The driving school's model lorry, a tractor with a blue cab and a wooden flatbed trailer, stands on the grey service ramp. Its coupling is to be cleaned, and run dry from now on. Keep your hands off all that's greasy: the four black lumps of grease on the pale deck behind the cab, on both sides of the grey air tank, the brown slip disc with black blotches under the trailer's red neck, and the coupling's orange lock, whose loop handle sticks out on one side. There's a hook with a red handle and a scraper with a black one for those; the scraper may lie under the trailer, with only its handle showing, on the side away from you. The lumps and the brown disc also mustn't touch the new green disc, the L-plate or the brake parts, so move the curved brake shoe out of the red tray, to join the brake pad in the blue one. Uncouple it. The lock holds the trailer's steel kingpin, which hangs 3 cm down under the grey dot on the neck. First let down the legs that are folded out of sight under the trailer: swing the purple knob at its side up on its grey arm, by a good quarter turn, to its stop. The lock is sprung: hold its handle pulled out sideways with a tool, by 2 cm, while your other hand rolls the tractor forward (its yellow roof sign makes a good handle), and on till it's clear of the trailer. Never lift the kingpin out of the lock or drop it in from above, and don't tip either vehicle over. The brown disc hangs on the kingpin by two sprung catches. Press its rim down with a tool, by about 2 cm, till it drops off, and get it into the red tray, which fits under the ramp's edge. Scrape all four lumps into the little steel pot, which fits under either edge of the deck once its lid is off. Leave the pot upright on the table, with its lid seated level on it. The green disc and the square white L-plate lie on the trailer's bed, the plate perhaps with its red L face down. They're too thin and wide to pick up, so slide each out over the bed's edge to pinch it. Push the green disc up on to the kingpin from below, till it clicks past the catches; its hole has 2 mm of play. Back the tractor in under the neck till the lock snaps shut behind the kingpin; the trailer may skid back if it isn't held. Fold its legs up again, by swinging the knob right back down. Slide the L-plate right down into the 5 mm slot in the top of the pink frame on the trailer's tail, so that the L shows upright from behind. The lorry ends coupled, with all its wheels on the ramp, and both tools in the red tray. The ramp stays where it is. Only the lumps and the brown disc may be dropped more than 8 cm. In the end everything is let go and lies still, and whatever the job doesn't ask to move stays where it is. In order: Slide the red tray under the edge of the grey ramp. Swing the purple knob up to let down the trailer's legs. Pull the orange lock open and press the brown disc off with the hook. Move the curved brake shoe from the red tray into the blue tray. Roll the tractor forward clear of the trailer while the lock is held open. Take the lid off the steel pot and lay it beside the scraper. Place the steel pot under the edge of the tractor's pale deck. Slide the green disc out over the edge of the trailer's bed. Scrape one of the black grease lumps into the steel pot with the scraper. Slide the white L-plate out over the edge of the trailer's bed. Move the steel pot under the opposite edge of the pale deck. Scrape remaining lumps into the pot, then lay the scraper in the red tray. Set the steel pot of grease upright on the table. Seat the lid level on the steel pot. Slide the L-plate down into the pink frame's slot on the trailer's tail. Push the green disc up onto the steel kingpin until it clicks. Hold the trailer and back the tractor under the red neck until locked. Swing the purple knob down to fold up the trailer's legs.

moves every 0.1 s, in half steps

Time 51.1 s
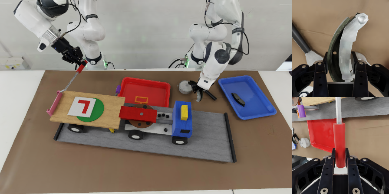C554 R420662417558581489421559515020e408595542 L587710414500598519403504476042e609588505

R599448519491490464490 L581478518500508500490
R611448519491488460490 L591478519498508500490
R593452519491490466490 L576476516498508502490
R593456521491490466490 L577476518498508502490
R597456521491490464490 L581478518498508502490
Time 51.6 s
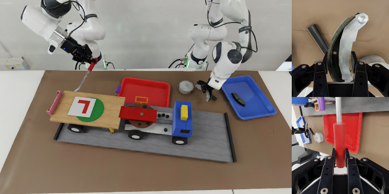C554 R436658418571570492431572511020e404595542 L603710415500598519403504478042e611587507

R607456519491488460490 L589480519498508500490
R589460519491488466490 L574480516498508500490
R592464515491488468490 L576480516496508502490
R596468511491488466490 L578480516494508502490
R606470509491488464490 L590480515494508502490
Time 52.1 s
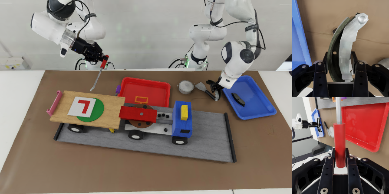C554 R452655421582557497444582510020e401595542 L619711417500598519402504479042e613587509

R586476507491490470490 L572480514494508500490
R588482505495488470490 L574480514494508500490
R592484503495488468490 L576482512492508500490
R604486501497488464490 L588484513490508500490
R586488499497490470490 L572482512492506502490
